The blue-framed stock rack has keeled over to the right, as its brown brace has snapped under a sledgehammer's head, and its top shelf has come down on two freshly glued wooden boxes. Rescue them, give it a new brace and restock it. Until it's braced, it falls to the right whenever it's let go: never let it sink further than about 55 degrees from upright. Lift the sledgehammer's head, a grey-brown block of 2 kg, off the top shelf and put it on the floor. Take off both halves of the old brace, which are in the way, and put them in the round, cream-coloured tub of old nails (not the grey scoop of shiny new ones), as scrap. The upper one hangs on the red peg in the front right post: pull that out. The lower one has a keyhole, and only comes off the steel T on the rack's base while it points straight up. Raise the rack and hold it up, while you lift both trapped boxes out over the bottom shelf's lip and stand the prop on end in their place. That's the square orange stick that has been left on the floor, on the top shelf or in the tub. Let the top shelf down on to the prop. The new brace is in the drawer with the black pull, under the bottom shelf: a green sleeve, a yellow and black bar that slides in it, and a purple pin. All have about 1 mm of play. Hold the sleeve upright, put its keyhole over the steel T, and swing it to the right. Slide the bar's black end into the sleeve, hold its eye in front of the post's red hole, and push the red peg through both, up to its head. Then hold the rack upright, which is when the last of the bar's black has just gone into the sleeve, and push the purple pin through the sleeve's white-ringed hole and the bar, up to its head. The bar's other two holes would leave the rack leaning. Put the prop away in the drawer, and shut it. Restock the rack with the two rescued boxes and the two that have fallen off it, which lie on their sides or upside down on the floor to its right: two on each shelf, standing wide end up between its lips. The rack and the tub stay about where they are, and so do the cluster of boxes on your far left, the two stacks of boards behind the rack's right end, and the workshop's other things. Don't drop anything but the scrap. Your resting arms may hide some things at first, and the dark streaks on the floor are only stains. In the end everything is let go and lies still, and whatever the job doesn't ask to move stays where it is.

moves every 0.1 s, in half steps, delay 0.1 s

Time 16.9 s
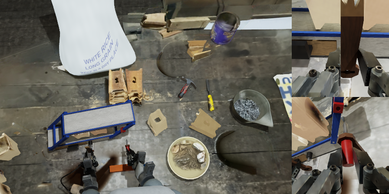C565 R483835330459552575588546515016e587768225 L424853333483535592598498519022e401760212

R611460493507516486490 L543440513500512497490
R622460490507518483490 L566410530503518495490e471474483
R621458489507518483490 L580392530503522495490e467470484
R623462488507518483490 L586382534503524495490
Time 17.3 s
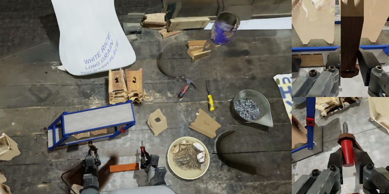C565 R507830326475554580594534506016e598762218 L434838336494535593600498508022e395755210

R623464488507518483490e544456453 L590380535503526495490
R623468485505518482490e537456451 L599386533503528495490
R626472479507520481490 L604388533503532495490
R626478479508522479490 L614406530502534496490
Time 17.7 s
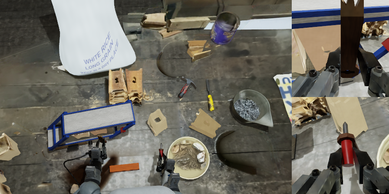C565 R532825321493554584598520495016e606753209 L451817342513535593599496488022e388750212

R625484475506522479490 L617418527503536497490e494502527
R618488476506520479490 L622446520501538499490e510516529
R613488477507518481490 L619468517503538500490
R590494481505516485490 L608494511501534501490
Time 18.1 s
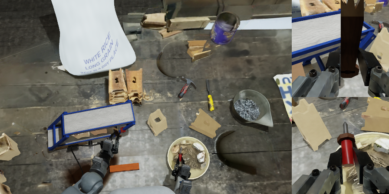C565 R556824315513551585598506482016e611746204 L475807346537534586592496462022e388750218

R573496486504514486490e503484479 L593512506500530503490
R544498496498512494490 L566516503500522503490
R527504500489514502490 L547512501501514501490
R508510509475520511490 L526508499500508500490
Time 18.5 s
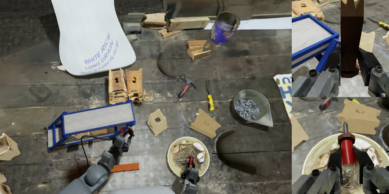C565 R567827311523554581596499473016e611745202 L489809346550535579585498447022e390754224

R496516517463526519490 L513502499
R490510528460530525490 L504496502
R491512529457532524490 L506496500
R498516534459530526490 L506496500
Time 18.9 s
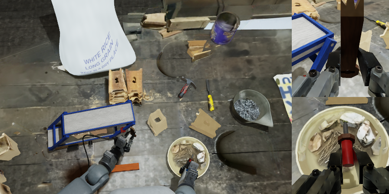C565 R565835311526582551589500454016e605753207 L490810346551535579584498446022e391754225

R506520540460530527490 L506496500
R523530541460532530490e441558563 L504498499
R530536546461532532490e456546577
R538544543463534533490
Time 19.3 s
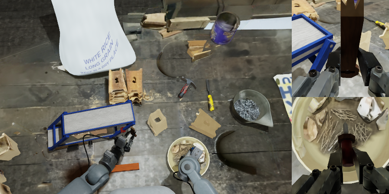C565 R565844315511598517577502437016e595763220 L490810346551535579584498446022e391754225

R543546545463534533490
R539544538466530530490e518498602
R536538535470526527490e534484598
R534526523476518518490
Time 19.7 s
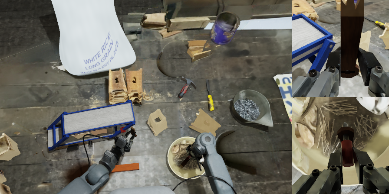C565 R570853322487599492563502422016e595766237 L490810346551535578584498446022e391754225

R526514514482510516490
R521504511485506516490e529476551
R519496512485504519490e539468556
R521492511488502511490
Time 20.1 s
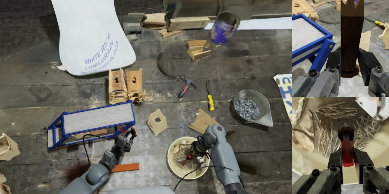C565 R572855323472594480560501420016e599762248 L490810346551535578584498446022e391754225

R514490507493502504490
R501478501500500500490e535474506
R499468501504500496490e548466497
R496458498511500485490
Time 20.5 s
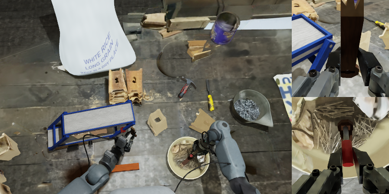C565 R573851322473594479559499419016e606757249 L490810346551535578584498446022e391754225

R481454493517500480490
R472450490524498470490e543468464
R471446491528498465490e547462475
R472454490523494472490
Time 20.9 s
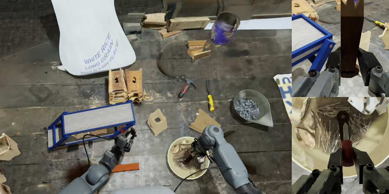C565 R571843321493599492557498418016e612753245 L490810346551535578584498446022e391754225

R472466490517496483490
R489482496509500492490e517484504
R496490501e515484511
R505492509
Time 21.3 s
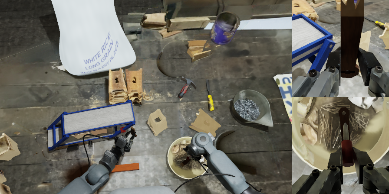C565 R568840319500600498559499419016e615750244 L490810346551535578584498446022e391754225

R501492507
R501494507
R501494507
R500494506
R501496504
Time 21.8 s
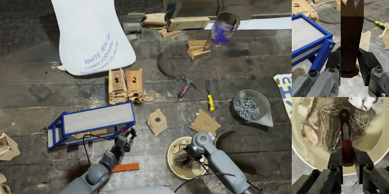C565 R567839319500600499559500419016e616750244 L490810346551535578584498446022e391754225

hold
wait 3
R486502505506490498490
R471504507512482495490
R437506510522468494490
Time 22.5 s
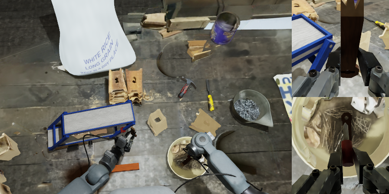C565 R566839321502600504563502423016e615750244 L490810346551535578584498446022e391754225

R421510514529458490490e496500511
R405516507532450491490e492506512
R406520511533448489490
R400528508533450489490
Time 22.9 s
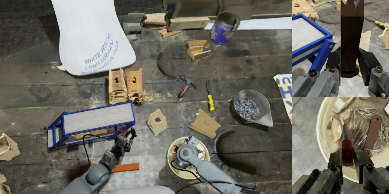C565 R550841327506595530586511449016e613752246 L490810346551535578584498446022e391754225

R403534505533450489490
R409546506532450488490
R413554507531450486490
R414562509532452488490
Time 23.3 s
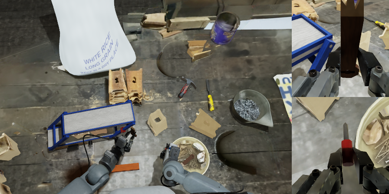C565 R530847331498583555599511487016e607757247 L490810346551535578584498446022e391754225

R417566509532454488490
R430566506526458487490
R440562508523462487490
R461554508518474490490e460524503
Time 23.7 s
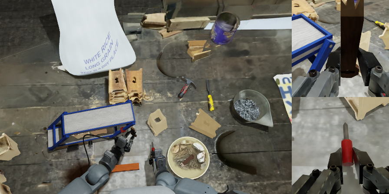C565 R514858334484570570598503520016e599762250 L490810346551535578584498446022e391754225

R472550501512482492490e465522496
R490550498506492498490
R499552496
R504542496
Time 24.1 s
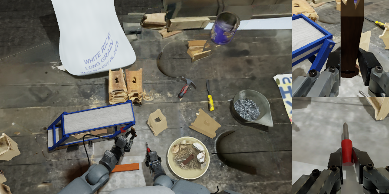C565 R510867335480566572596499528016e593765250 L490810346551535578584498446022e391754225

R500532494
R500518494499500499519
R499508496499500499519
R499502496500500500516
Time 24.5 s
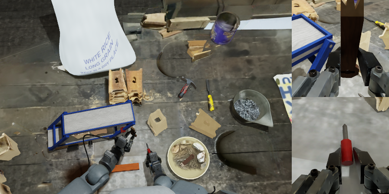C565 R510871335480567572596499527030e591766250 L490810346551535578584498446022e391754225

R499502496
R499502496
R499504496
R499502496
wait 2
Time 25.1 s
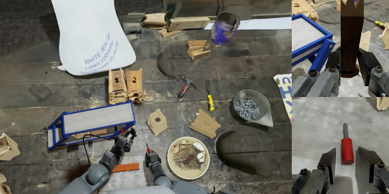C565 R510871334480566572596499527034e591766250 L490810346551535578584498446022e391754225

hold
hold
R502476490
R504452480
R498428480501494501500
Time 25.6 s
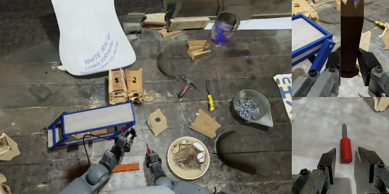C565 R512867333481567572596498527034e595764250 L490810346551535578584498446022e391754225

R491414484501488504500
R484392500505476506500
R475374514508468506500
R472360522509464508500e573436513
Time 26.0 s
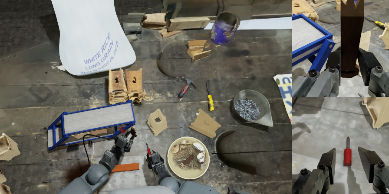C565 R510848331469564570591499541034e608755250 L490810346551535578584498446022e391754225

R468356521509462510500e569432511
R473354524509462510500
R474354525511462509500
R475356523509462508500
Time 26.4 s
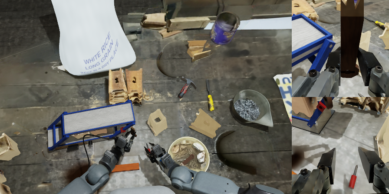C565 R504820335447558562576501565034e621741254 L490810346551535578584498446022e391754225

R476358521509462508500
R479374521509468508500e529448509
R485394519508474506500e520464504
R488426513505482503500
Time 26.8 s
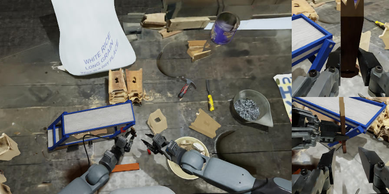C565 R500794338430552549557500582034e628729257 L490810346551535578584498446022e391754225

R493446514504488502500
R496474504501494501500
R501490504
hold
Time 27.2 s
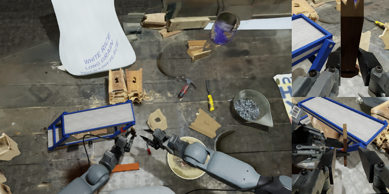C565 R499789339428551547554499584034e628727259 L490810346551535578584498446022e391754225

hold
R485508508
R474518515
R463528525499500501500
R461534532
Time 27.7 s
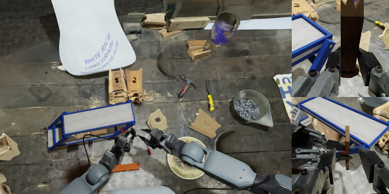C565 R494792341427550546554500584034e625731261 L490810346551535578584498446022e391754225

R464530529
R470526524
R480520520
R485516516
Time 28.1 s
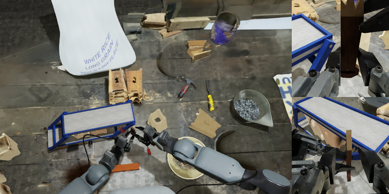C565 R487797345427550546554501584034e620737265 L490810346551535578584498446022e391754225

R492510509499500499472
R497504505499500499472
R500500503500500500482
hold
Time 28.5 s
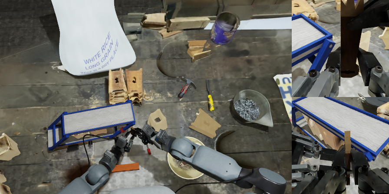C565 R486798347427551546554500584007e618739267 L490810346551535578584498446022e391754225

hold
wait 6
L500500500500500500524
L500500500500500500524
L500500500500500500520
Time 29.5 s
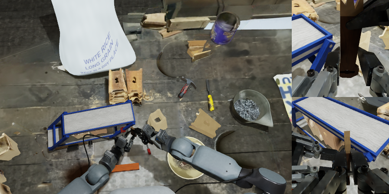C565 R486798347427550546554501584007e618739267 L490810346551535578584498446041e391754225

L500500500500500500506
hold
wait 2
L488490481
L474482462
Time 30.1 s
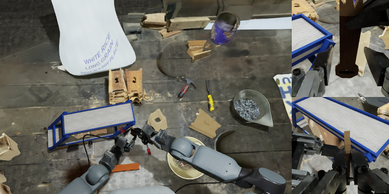C565 R486798347427550546554501584007e618739267 L490809345551535578584497446044e389752224

L461482449
L458482446500496500500
R524502497498498494500 L446498463500488500509
R546504494495494488500 L439514476500484500509
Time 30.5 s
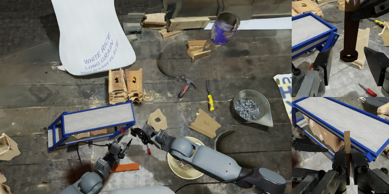C565 R488798346427552545553501585007e620736266 L481806336548534581586497449046e383745218

R584502492496490480500 L410538492499476501520
R608502487493486474500 L390556499497468503516
R626508482492482470500 L375566501498462504526e518508457
R626512479492480467500 L374566499500460503519e525516456
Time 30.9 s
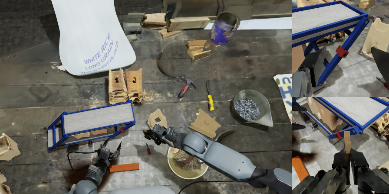C565 R508801342434567534544497590007e627725264 L460814336530534589595498469070e383744212

R629526477491482465500 L371568499500460503526
R623532474491482465500 L370566501498462504518
R619550469490480461500 L372566501497462503511
R617560466488480460500 L372564501500462503500
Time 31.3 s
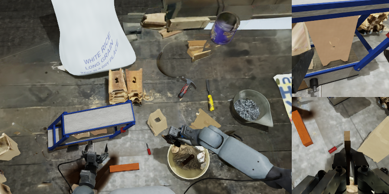C565 R534808336451585520528494596007e633714262 L435827337504535594600499496096e389748206

R604572461488480462500 L390556499500468503500e538530485
R597582459488480462500 L402550498497472503500e535526488
R576578459489482467500 L429534499499478501500
R559570467490486471500 L451522498500486503500
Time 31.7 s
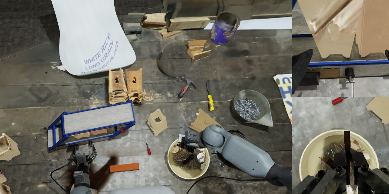C565 R555826326476597506511497599007e632713265 L416837337484535592599500517096e395752204

R541562477493490480500 L476510503501494501500
R526556485495494488500 L487502503
R513564494498496494500 L497500503
R504574496
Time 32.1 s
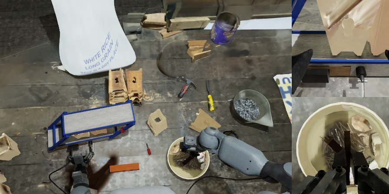C565 R559837324483599502507499600007e630716268 L413838337482535592598501519096e396753204

R503566497
R507552499
R504528502500500500530
R501510501500500500530
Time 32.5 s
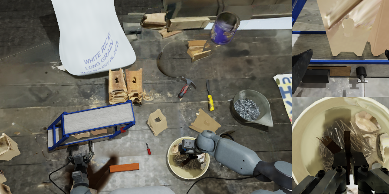C565 R559847323483599502506499600014e627721270 L413838337482535592598501519096e396754204

R500502503500500500522
R499502501500500500505
hold
hold
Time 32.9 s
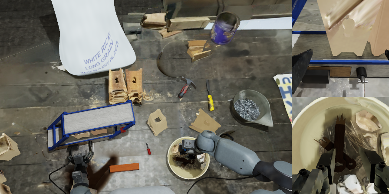C565 R559847323483599502506499600036e627720269 L413838337482534592598501519096e396754204

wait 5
R501474501
R501450501
R494434505504500502500
R487432506505498503500
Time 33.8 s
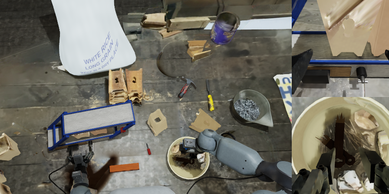C565 R560840324483599503507498600036e629718268 L413838337482534592598501519096e396754204

R472444514514492507500
R459456526522488510500
R435468536537482515500
R421474546548478519500
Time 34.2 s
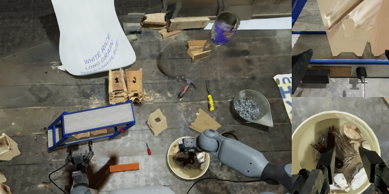C565 R552830330476595519500480598036e631715265 L413838337482534592598501519096e396754204

R412478543551474522500
R412478546551474522500
R414482544551474522500
R414482547551474522500
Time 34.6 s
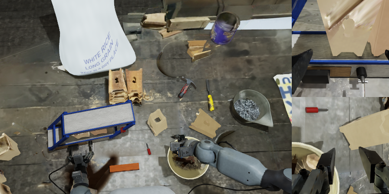C565 R533824342456576548488442581036e631719263 L413838337482534592598501519096e396754204

R422486548550476520500
R422486551551476522500
R423488552553476520500
R426492555551478519500
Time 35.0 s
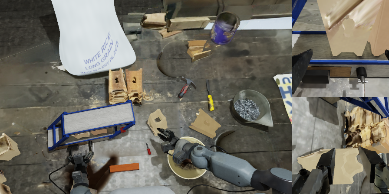C565 R515818352435544562488414549036e624729267 L413838337482534592598501519096e396754204

R429492555550478517500e435578526
R431492555551478519500e420580531
R447496552543484515500
R459502547536486511500
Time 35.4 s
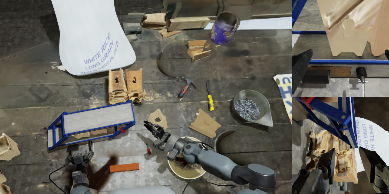C565 R498814361420511559496401513036e610743273 L413838337482534592598501519096e396754204

R472500538525490507500
R484504530517494504500
R498504515508498501500
R501504507
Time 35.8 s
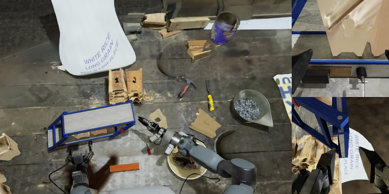C565 R493814366417499556500400499036e600749278 L413838337482534592598501519096e396754204

hold
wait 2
R482502516
R463504527
R451500532
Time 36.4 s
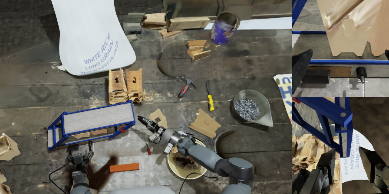C565 R490815369417500556500400499036e596750280 L413838337482534592598501519096e396754204

R455500537
R466500530
R473500524
R489502512500500500470
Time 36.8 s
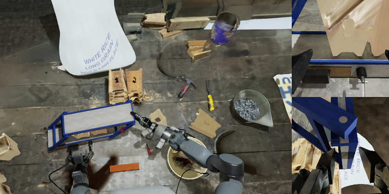C565 R482815374417500556500400499036e589752284 L413838337482534592598501519096e396754204

R498500507500500500470
R503500503500500500481
R503502503499500499491
R503502503499500499491
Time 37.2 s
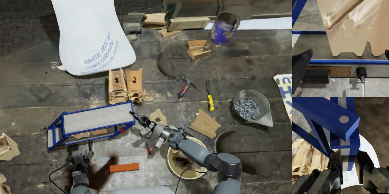C565 R481814374417499555500400499016e588752284 L413838337482534592598501519096e396754204

R501502501500500500491
hold
hold
hold
